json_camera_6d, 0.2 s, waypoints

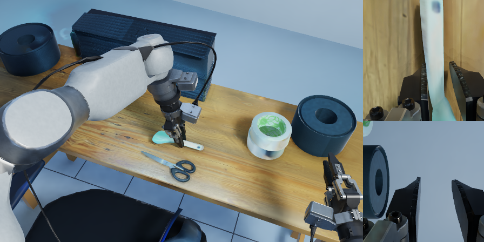R 308 83 700, 2 -76 66, 0 -66 -76, 27. L 1 60 962, 20 69 70, -28 72 -63, 18. Camera 785, 0 -66 -75
{"right": {"position": [0.308, 0.083, 0.700], "rotation": [-1.000, -0.014, 0.013, -0.001, -0.655, -0.755], "gripper": 0.027}, "left": {"position": [0.001, 0.060, 0.962], "rotation": [0.937, 0.070, -0.342, -0.285, 0.722, -0.631], "gripper": 0.018}}

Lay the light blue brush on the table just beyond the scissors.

{"right": {"position": [0.308, 0.083, 0.700], "rotation": [-1.000, -0.013, 0.013, -0.002, -0.655, -0.755], "gripper": 0.028}, "left": {"position": [0.000, 0.063, 0.967], "rotation": [0.937, 0.071, -0.342, -0.284, 0.724, -0.629], "gripper": 0.000}}
